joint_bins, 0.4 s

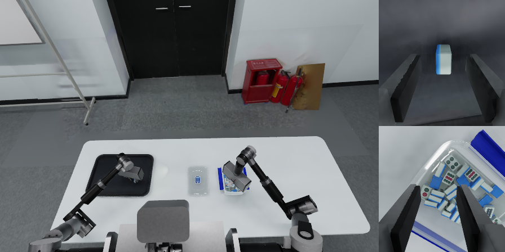R joints 138 -63 -123 -102 53 125 -84, 395 -298 136, 0 -1 -100, 79 61 -1, 26. L joints -113 -74 134 -99 -28 103 -32, 493 306 35, 1 -1 -100, -26 -97 0, 32. Camera -62 -64 1258, 63 0 -78, -2 -100 -2

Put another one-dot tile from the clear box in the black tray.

119 119 135 140 107 124 176 52 123 128 125 119 123 141 125 98
